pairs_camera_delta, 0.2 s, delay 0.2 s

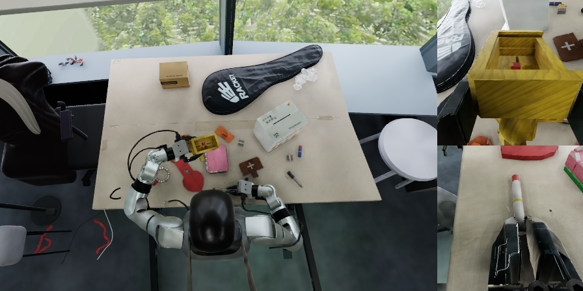R 46 193 1025, -92 6 40, 9 -93 34, 8. L -81 3 931, 86 -25 45, 32 94 -9, 62. Camera 1039, 0 -33 -94

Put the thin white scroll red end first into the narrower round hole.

R: position x=+0 y=-10 z=-30 rotation rx=+0.0 ry=+0.0 rz=-0.1 grip=-8 | L: position x=+0 y=+0 z=+0 grip=-41
